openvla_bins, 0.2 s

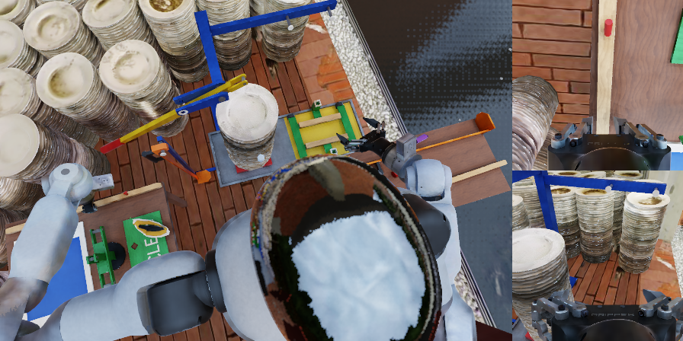R 303 -146 917, -43 -56 71, 85 -51 12, 103. L -570 121 987, -33 32 89, 31 93 -21, 31. Camera 1474, 0 -23 -97

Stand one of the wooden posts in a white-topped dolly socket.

128 128 128 128 128 128 255 128 128 128 128 128 128 0
